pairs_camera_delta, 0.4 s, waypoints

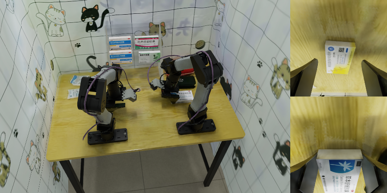R 154 3 1413, -21 66 72, -8 -74 66, 74. L -181 49 1312, 8 66 75, 1 75 -66, 78. Camera 1069, 0 -67 -74

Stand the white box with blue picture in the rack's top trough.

R: position x=+2 y=-17 z=-27 grip=-7 | L: position x=+2 y=+3 z=+9 rotation rx=+0.1 ry=+1.3 rz=+2.2 grip=-1
